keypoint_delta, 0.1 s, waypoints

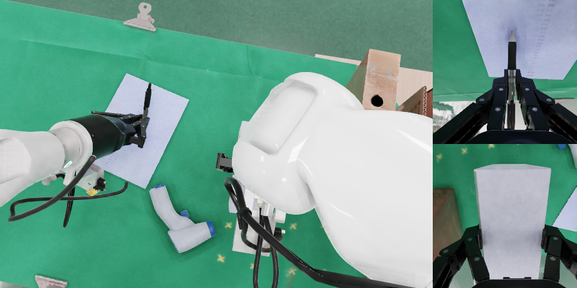R 62 683 171, 2 98 20, -99 -1 15, 63. L -148 835 312, 30 83 47, -89 6 46, 9. Camera 895, 0 95 30, 100 0 0

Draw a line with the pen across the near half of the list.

R500498501458496522542504474 L518499489509501493492502502
